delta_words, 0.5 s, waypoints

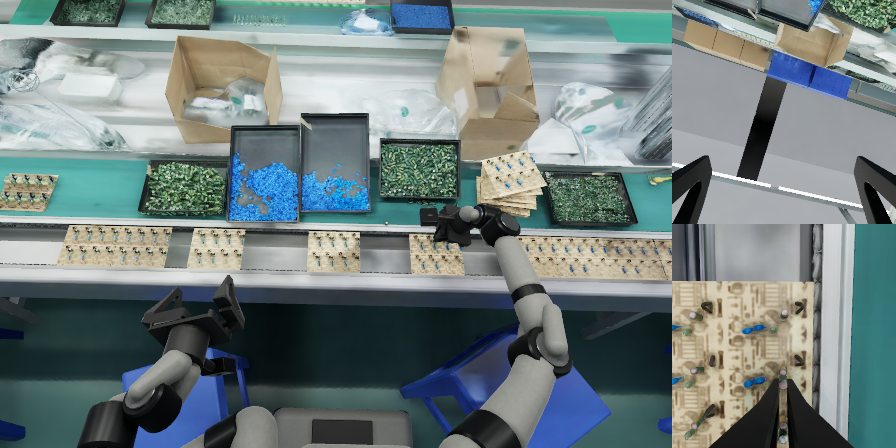R 288 1056 516, -37 93 1, 2 -1 100, 5. L -203 683 240, -1 37 93, -95 30 -13, 89. Camera 1064, 1 88 47, 100 -2 0

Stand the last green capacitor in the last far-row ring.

R left 11 up 24 away 4 cw 2 open 16 L close 1
